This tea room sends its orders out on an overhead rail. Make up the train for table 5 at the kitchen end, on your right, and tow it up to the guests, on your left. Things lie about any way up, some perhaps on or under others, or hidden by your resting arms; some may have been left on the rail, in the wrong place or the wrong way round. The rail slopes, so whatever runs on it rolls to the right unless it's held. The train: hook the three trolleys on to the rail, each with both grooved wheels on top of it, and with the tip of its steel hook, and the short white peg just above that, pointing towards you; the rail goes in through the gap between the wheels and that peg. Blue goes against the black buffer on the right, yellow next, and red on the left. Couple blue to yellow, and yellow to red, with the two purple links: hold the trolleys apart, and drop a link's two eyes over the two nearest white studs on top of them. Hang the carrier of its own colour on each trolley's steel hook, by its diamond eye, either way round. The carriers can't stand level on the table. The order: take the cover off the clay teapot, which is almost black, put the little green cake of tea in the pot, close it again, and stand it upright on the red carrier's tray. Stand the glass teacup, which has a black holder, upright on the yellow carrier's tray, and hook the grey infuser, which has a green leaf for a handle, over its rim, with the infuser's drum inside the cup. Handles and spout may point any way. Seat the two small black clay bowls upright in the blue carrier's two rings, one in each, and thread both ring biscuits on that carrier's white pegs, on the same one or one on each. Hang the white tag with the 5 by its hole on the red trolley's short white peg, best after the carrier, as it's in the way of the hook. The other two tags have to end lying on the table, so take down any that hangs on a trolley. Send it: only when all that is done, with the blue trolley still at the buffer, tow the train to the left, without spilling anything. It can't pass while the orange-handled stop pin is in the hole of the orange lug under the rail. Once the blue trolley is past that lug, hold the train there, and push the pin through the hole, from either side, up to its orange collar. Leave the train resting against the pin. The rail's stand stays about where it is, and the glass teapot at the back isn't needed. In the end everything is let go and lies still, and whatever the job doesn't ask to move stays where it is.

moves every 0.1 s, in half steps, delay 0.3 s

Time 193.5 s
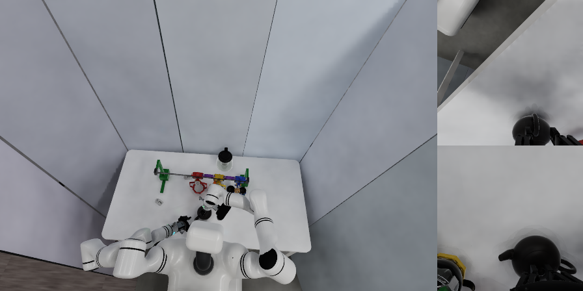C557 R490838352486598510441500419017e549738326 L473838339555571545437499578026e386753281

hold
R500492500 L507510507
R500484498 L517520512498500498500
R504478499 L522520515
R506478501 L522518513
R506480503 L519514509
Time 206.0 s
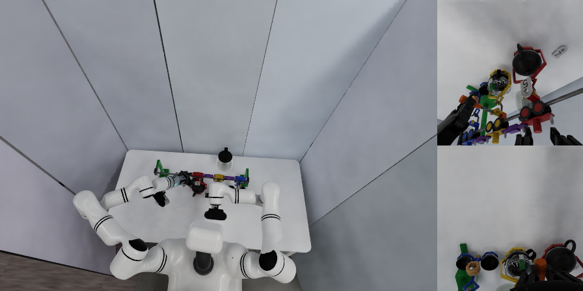C557 R503807362498594535400495508014e557727331 L476786382550572549434495575027e387718319

L509496509
L507496507
L504498503
hold
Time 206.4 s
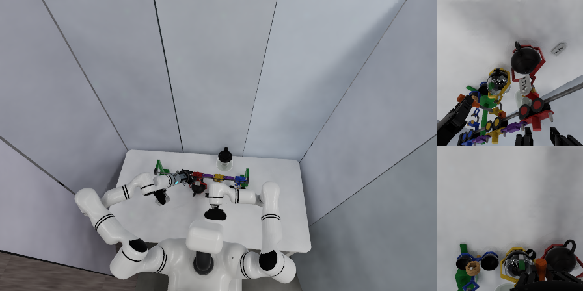C557 R503807362498594535400495509014e557727331 L477786384550572548435494576027e388716321

L504498501
L504498501
hold
hold
hold
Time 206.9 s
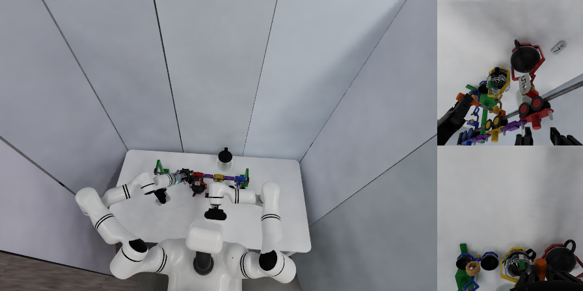C557 R503807362498594535400495509014e557727331 L477785385550572548436494576027e389716321

L507510507498500500500
L512520516496500499500
L511514511
L511510510
L511514511498500500500
